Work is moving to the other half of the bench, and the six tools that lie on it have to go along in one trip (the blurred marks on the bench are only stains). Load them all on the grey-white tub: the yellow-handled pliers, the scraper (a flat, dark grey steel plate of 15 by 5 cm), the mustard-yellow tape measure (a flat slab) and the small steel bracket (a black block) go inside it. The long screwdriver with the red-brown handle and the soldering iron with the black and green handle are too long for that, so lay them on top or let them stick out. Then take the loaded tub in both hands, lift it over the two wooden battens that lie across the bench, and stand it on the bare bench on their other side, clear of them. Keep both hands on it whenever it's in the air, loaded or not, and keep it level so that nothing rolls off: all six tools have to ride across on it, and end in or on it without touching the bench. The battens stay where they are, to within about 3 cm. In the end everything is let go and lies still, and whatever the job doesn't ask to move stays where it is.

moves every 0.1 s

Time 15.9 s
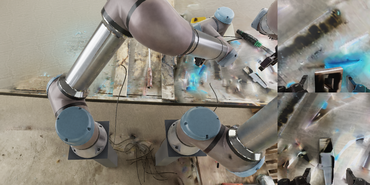C562 R666684378500600500590501543070 L596707404500600500433500426067

L499502499
L499499499500500500460
L499498499500500500460
L499486499499500500460
L499473499499500500460
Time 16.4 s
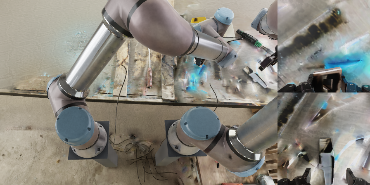C562 R666684379500600500590500543070 L595707403499600500433500426053

L498452504499503500490
L500432511500506499490
L499427531500518499490
L496429548500528499490
L494445566500540499490
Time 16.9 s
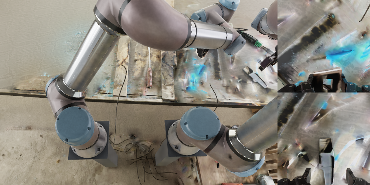C562 R666684379500600500590500543070 L595691409499600499424499435053

L492460579500548499490
L491475585500551499490
L490486586500552500490
L491491575500545500490
L492494562500537500490
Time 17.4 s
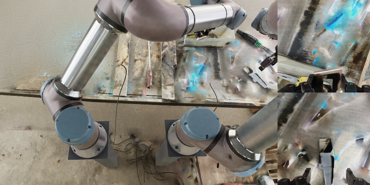C562 R666684379500600500590500543070 L593684433499600499402499479053

L494495543500525500490
L496495527500516499490
L497495515500509499490
L498496507500504499490
L499496503
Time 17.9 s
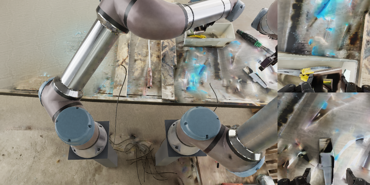C562 R666684379500600500590500543070 L592684441500600499400500497053

L500496502
L500496501
L500496501
L500497500
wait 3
R500513500 L500512500
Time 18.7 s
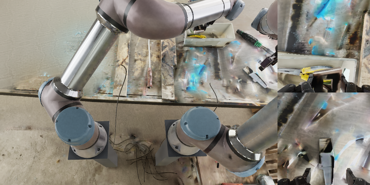C562 R666684379500600500590500543070 L592683441500600499400500497053

R500525500 L500526500501499500490
R500544500 L500540500500498500490
R500558501 L499551499
R500560501 L499551499
R499557500 L499546499
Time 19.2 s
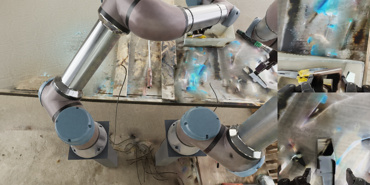C562 R667696379500600500590500543070 L592693442501600500400501495053

R499547500 L499534499
R499539500 L499524499
R499527500 L499516499500500501514
R499517500 L499511499500500501508
R499510500500500500460 L499507499500500501508
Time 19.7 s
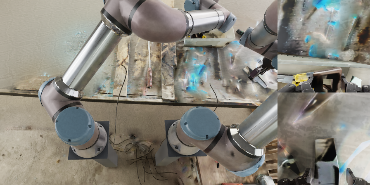C562 R667707379500600500590500543070 L592699441500600500400500495054

R499505500500500500460 L499504499500500501508
R500502500500500500460 L499485499500500500505
L500468499
R500498500500500500460 L486449488
R500498499500500500460 L475431478
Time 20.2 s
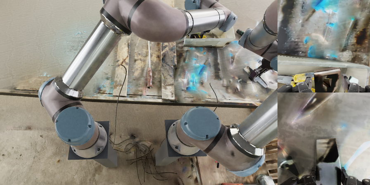C562 R666708379500600500590500543050 L591696440499600499400499495060

R500484499500500500460 L453441459500502499491
R500470499500500500460 L434458443500502500491
R496447504500498500490 L420473431500503500491
R494427510500496500490 L411485423500504499490
R481425527500488500490 L407491420501504499500
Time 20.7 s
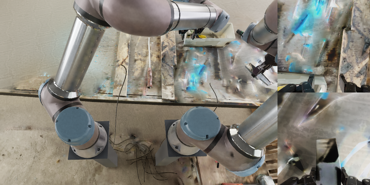C562 R666699380499600500590501545050 L571685424499600499400499497051

R469428543500480500490 L405494418501504499500
R456446559500472500490 L404496417501504499500
R447463572501466500490 L404497417500503499500
R440477580501462500490 L405497418500503500500
R437486585501460500490 L407498420500503500500
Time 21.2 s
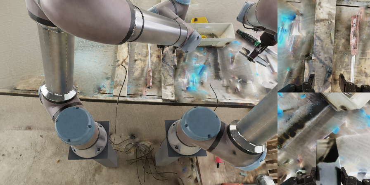C562 R653684397500600500573501568050 L542684400499600500400499501050

R434491587501459500490 L421498431
R433495588500459500490 L434498443
R433496588500459500490 L455498462
R433497588500459500490 L472497477
R434497587500459500490 L486497488
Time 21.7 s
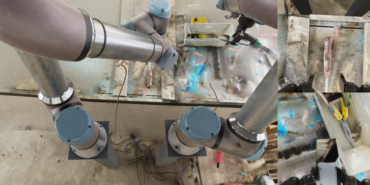C562 R634683424500600500539500592050 L524684385499600499400499502050

R435497585500460500490 L494497494
R444497573500465500490 L498497497
R453497561500471500490 L499497499
R468497542500480500490 L500497500
R480497526500487500490 L500497500
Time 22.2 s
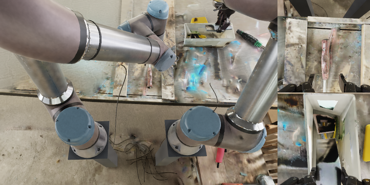C562 R619684445500600499506501600050 L523684384499600500400499503050

R489497514500493500490 L501498501
R495497507500497500490
R498497503
R499497501
R500497501
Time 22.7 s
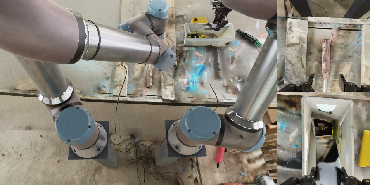C562 R617683447500600499502501600050 L523683384500600500400500503050

R500498500
hold
hold
hold
hold
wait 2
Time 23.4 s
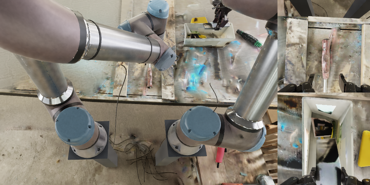C562 R617683448500600499502501600050 L523683384499600500400499503050

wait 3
R502515500
R504529500
R506544500
R507556499500501500490
R505553499
R504547499
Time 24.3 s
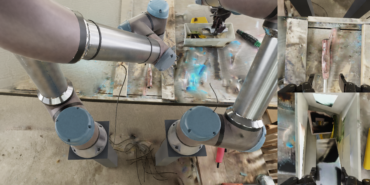C562 R618694448500600500502500600050 L523683384499600500400499503050

R502534499
R501522499
R500513499499500500514
R500508499499500500508
R500505499499500500508
